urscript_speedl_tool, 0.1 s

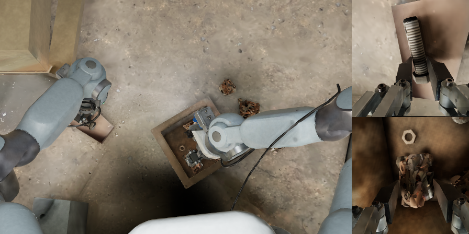R 56 1417 177, -24 96 -12, 85 27 45, 44. L -269 1413 294, -17 97 -18, 61 25 75, 18. Camera 1450, 0 98 21, 100 0 0

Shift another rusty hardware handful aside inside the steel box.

speedl(in_tool([-0.001, 0.002, 0.023, 0.00, 0.00, 0.00]), a=5) # right
rq_move(255) # right
speedl(in_tool([0.000, 0.000, 0.000, 0.00, 0.00, 0.00]), a=5) # left
rq_move(255) # left
